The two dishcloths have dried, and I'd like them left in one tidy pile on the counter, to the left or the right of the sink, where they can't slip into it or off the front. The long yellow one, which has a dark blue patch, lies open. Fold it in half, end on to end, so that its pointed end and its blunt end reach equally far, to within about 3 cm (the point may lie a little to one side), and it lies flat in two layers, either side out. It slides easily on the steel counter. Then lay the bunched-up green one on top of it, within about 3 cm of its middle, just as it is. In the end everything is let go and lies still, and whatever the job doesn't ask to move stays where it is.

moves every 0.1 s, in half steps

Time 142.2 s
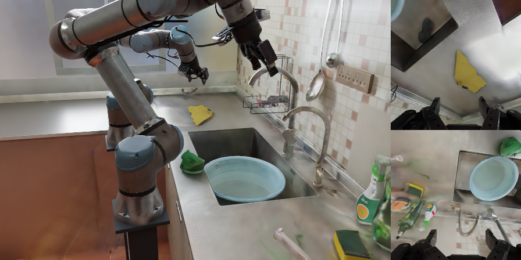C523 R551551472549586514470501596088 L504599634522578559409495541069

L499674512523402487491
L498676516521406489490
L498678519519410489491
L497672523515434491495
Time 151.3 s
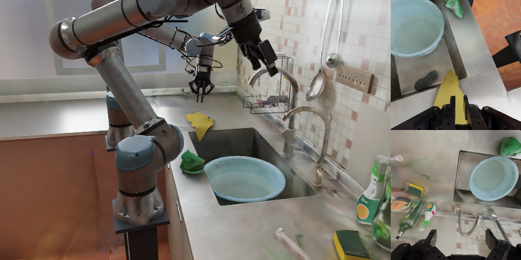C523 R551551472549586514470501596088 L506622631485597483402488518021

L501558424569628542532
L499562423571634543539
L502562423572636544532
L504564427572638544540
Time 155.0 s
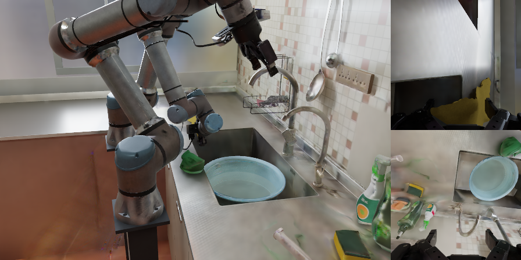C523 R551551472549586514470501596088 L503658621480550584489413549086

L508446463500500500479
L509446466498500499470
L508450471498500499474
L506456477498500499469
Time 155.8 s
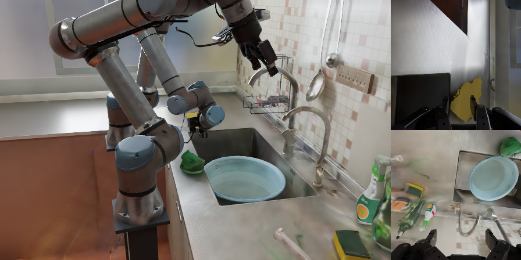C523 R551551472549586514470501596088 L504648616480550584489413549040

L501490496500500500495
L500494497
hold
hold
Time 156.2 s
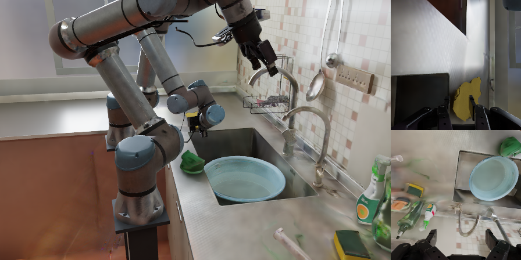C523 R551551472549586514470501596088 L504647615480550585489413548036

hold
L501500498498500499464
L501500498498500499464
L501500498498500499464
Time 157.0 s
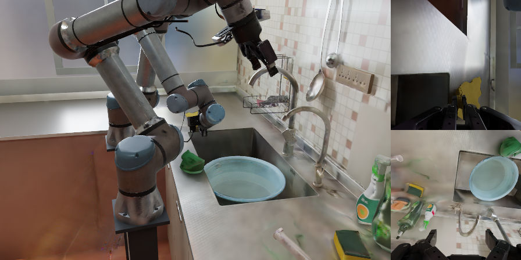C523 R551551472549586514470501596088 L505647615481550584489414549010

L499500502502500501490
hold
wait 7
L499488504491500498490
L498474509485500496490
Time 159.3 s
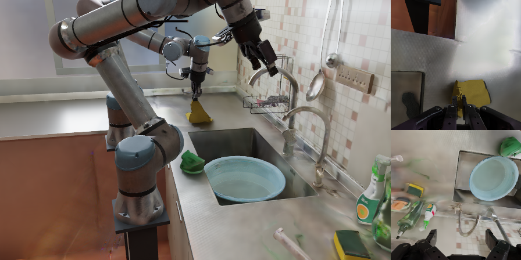C523 R551551472549586514470501596088 L499619638491595529478470593010

L475468613423502478490
L476476614423500478490
L476490614425500479490
L476500614428500479490
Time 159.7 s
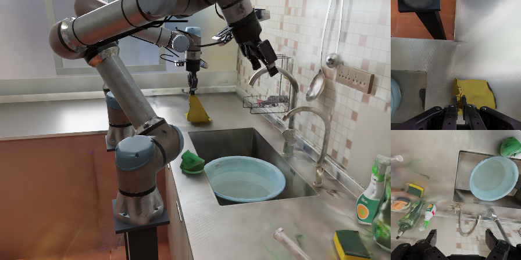C523 R551551472549586514470501596088 L496616650498600501477499597010

L476514611428500479490
L476524608429500480490
L477534604431500481490
L478540599434498481490
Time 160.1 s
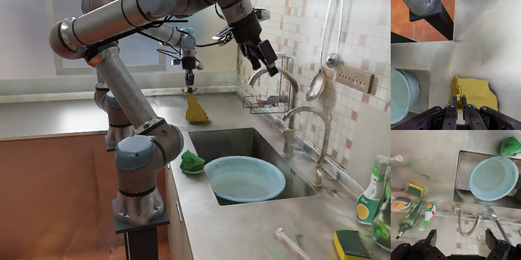C523 R551551472549586514470501596088 L493619664506595468479533592010

L479550595437498483490
L479556591440498483490
L481562582441498484490
L482566575444498484490
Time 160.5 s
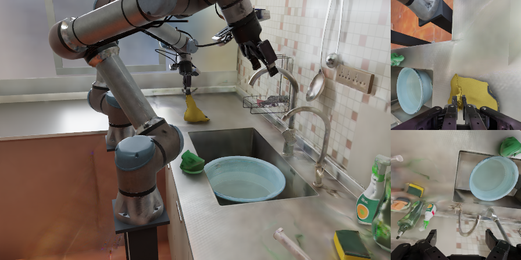C523 R551551472549586514470501596088 L491625675512583445481556580010

L484568566447498486490
L485568557449498488490
L488568551451500487490
L490568545451500487490
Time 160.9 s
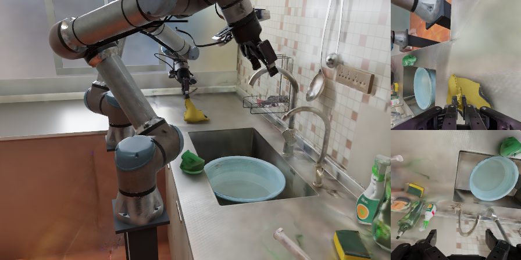C523 R551551472549586514470501596088 L489633682516568429484573566010

L490562538457500489490
L492556532462498490490
L494540523475498493490
L496526515484498495490
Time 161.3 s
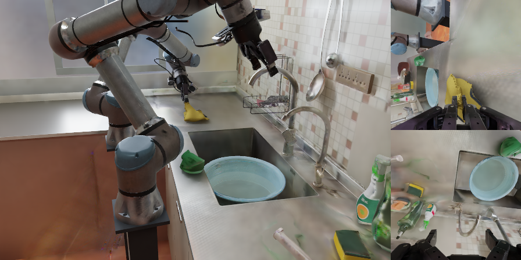C523 R551551472549586514470501596088 L488640686518555419487583554010

L498514509491500498490
L499506504
hold
hold
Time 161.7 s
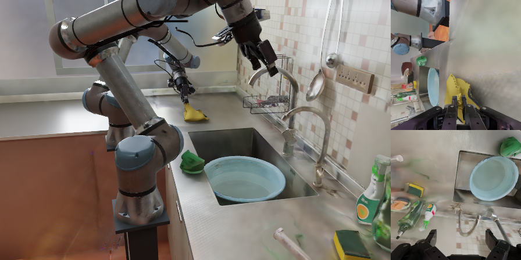C523 R551551472549586514470501596088 L488641687519553417488585552010

hold
hold
hold
hold
L500500500501500498529
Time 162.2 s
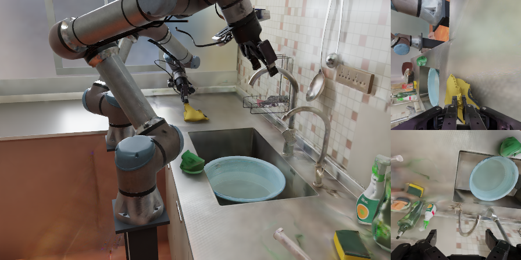C523 R551551472549586514470501596088 L488641687519553417488585551010

L500500500501500498530
L500500500501500498529
L500500500500500500530
L500498500500498500524
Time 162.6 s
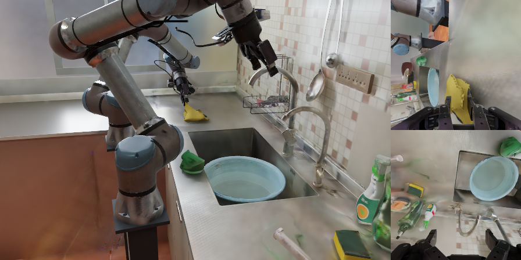C523 R551551472549586514470501596088 L488642687519553417488585552036

L500498500500498500508
hold
hold
hold
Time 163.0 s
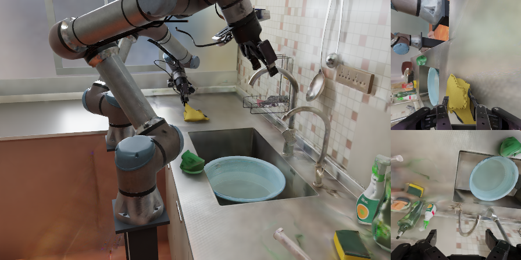C523 R551551472549586514470501596088 L488641687519553417488585552040

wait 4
L497492513
L495484526
L486466550
L480452568
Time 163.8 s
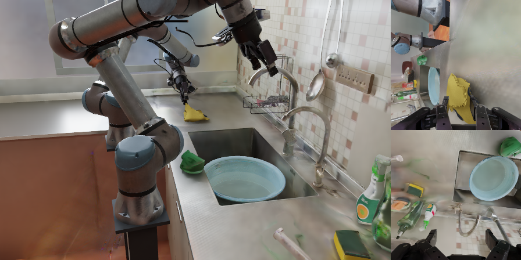C523 R551551472549586514470501596088 L487639690520553418488585552040

L465432574508486506506
L451418576517468511506
L434400570528450517509
L422384566535436520509
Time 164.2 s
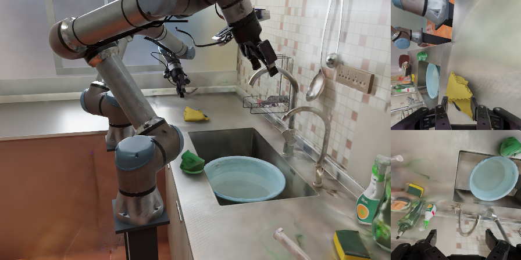C523 R551551472549586514470501596088 L482630699526559423479581555044

L415378560538428523508
L411376558540426524505
L419386551537430521500
L424398545535436520500
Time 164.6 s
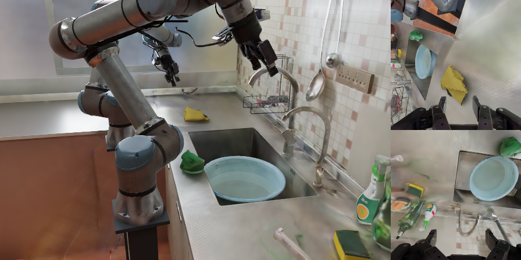C523 R551551472549586514470501596088 L472616706539573444455569557050

L440418534528450517500
L453436527521460512500
L468458518514474508500
L481474511509484505500
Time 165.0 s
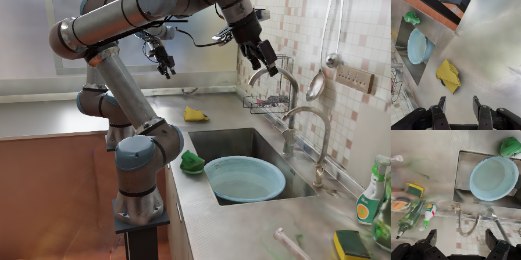C523 R551551472549586514470501596088 L466607709544580459441560554050

L489488507503492502500
L495494503
hold
hold
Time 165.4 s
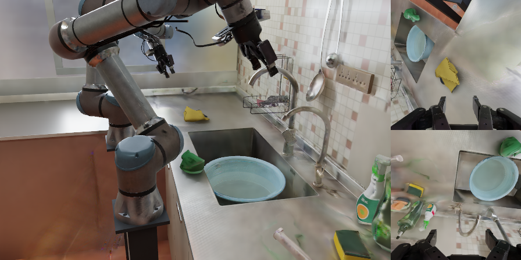C523 R551551472549586514470501596088 L465606710544581461439559553051

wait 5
R493510509499494502500
R484520518496488502500
R465540538491474505500
R449558554488464509500
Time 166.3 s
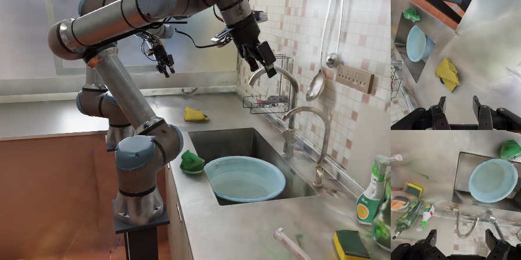C523 R549553474548587515466502594088 L465606710544581461439559553051

R431578575484450510500
R418596591480440512500
R408608601479432514500
R400614607476428514500
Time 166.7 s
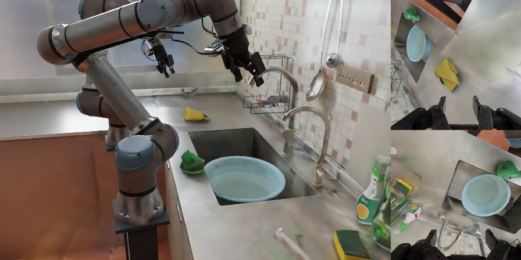C523 R540563484540590519445507583088 L465606710544581461439559553051

R398618610476426514500
R395620611475424516500
R395620611475424516500
R395620611475424516500
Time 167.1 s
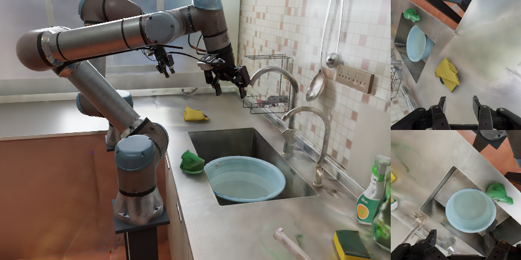C523 R528578498528594520422510561088 L465606710544581461439559553051

R395620611475424516500
R395620611475422516500
R395620611475422516500
R395620611475422516500
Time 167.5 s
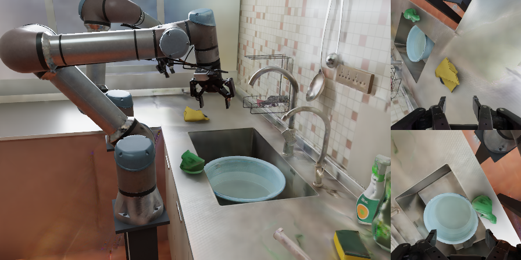C523 R515592511515597517406509532088 L465606710544581461439559553051

R395622611475422516500
R395622611475424516500
R402630601476426514500
R409638593476428514500
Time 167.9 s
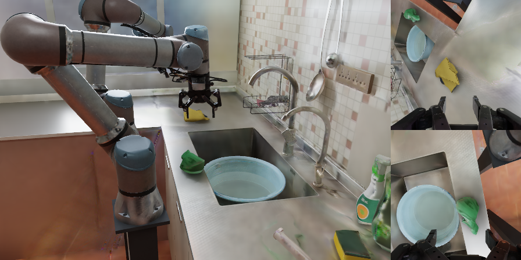C523 R503606525504599510400504500088 L465606710544581461439559553051

R427644573481444511500
R444646555487462507500
R463626534492478504500
R477606520496490502500
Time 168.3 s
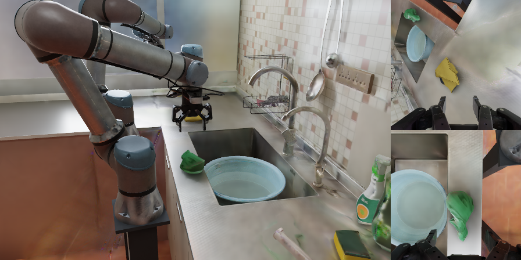C523 R497621532500600504402500482088 L465606710544581461439559553051

R485572509
R492546504
R496526502
R497512500
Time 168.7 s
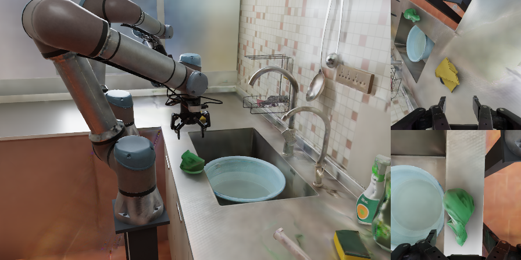C523 R495630533499600503402500480088 L465606710544581461439559553051

R498506499
hold
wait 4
R500514500500496500500
R500530497500492500500
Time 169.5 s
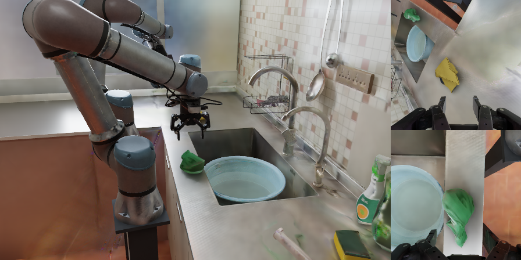C523 R495631533499600503402500480088 L465606710544581461439559553051

R497558495500484500500
R496580492500480500500
R498592493500482500500
R498598493500488500500
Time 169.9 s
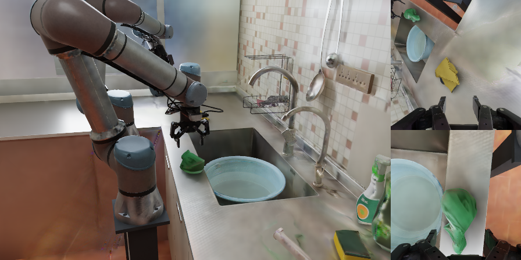C523 R494638532499600503403500474088 L465606710544581461439559553051

R498588496500492500500
R500576497
R500564497
R501554498
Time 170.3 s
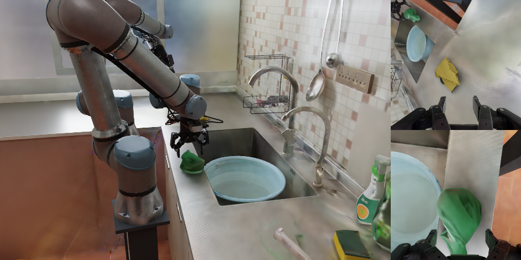C523 R494649532499600503404500471088 L465606710544581461439559553051

R500538500
R500524500
R500514500500502500460
R500506500500502500460
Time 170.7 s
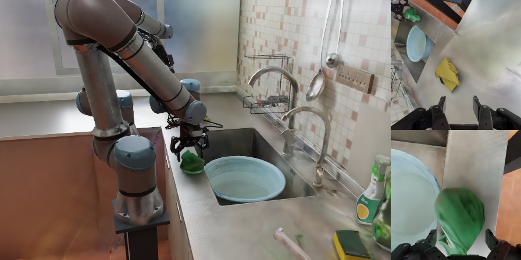C523 R494652532499600503404500471088 L465606710544581461439559553051

R500504500500502500460
hold
R500500500500500500460
R500500500500500500460
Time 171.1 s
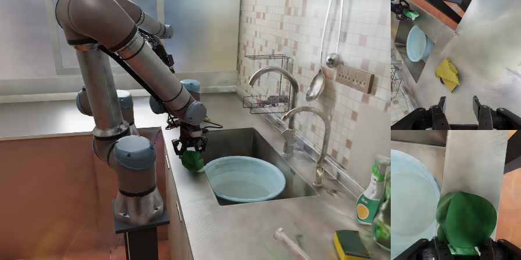C523 R494653532499600503404500472052 L465606710544581461439559553051

R500500500500500500460
R500500500500500500460
R500500500500500500460
hold
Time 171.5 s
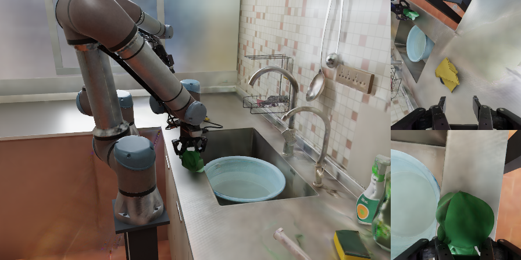C523 R494653532499600503404500472051 L465606710544581461439559553051

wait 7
R500482503
R499462504
R498426516
R498396529
